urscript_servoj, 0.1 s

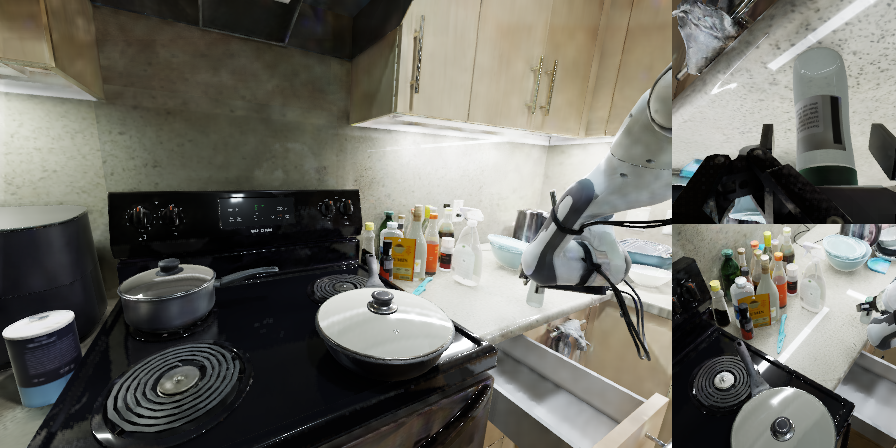R joints -18 41 -16 -113 12 191 7, 608 -447 27, 44 -48 -76, 72 70 -2, 71. Camera 165 467 365, 89 -42 -20, -42 -91 2
servoj([-0.3188, 0.7071, -0.2777, -1.9665, 0.2016, 3.3314, 0.1298])
rq_move(50)

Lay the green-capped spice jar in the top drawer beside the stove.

servoj([-0.3337, 0.7331, -0.2630, -1.9464, 0.2104, 3.3611, 0.1433])
rq_move(51)
